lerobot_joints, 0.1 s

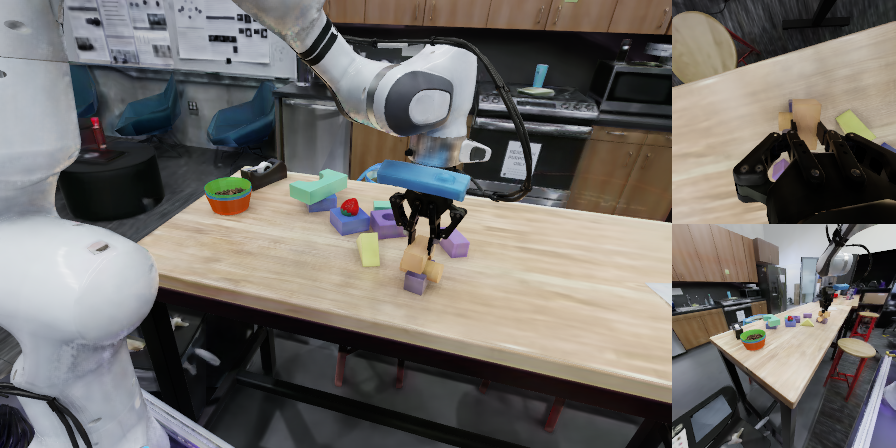R joints 8 9 -39 -123 6 128 -30, 473 -276 93, -5 -1 -100, 8 100 -1, 34. Camera -141 -401 478, 78 38 -49, 45 -89 2
{"j1.pos": 8.2, "j2.pos": 8.5, "j3.pos": -38.9, "j4.pos": -122.7, "j5.pos": 5.5, "j6.pos": 128.3, "j7.pos": -29.7, "grip.pos": 38}

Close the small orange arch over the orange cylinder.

{"j1.pos": 7.3, "j2.pos": 10.7, "j3.pos": -38.2, "j4.pos": -122.3, "j5.pos": 8.4, "j6.pos": 131.2, "j7.pos": -33.2, "grip.pos": 0}
